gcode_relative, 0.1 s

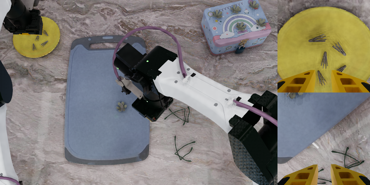R 257 -36 77, -3 -4 -100, 77 -64 0, 16. L 516 335 49, 13 0 -99, -1 -100 0, 19. Camera -1 -10 871, 36 2 -93, 1 -100 -2

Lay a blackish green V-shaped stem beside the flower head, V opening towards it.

T1 G91 G1 X-4.6 Y-5.7 Z0.0 A0.0 B0.0 C3.6 S16.0
T2 G91 G1 X0.0 Y0.0 Z0.0 A0.0 B0.0 C0.0 S19.1
